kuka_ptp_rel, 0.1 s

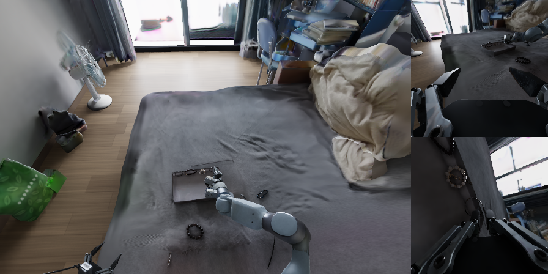R joints 31 77 -101 72 62 -24 33, 785 -12 48, 93 17 -34, 37 -22 90, 12. L joints 119 -64 -97 -117 -48 17 59, 301 442 154, 88 -39 -26, -39 -92 2, 101. Camera 151 24 1113, 64 2 -76, 3 -100 0

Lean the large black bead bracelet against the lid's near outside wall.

R: PTP_REL {A1 0.61, A2 -0.86, A3 0.26, A4 2.38, A5 0.61, A6 -1.27, A7 1.31}
R: GRIP(12.6)
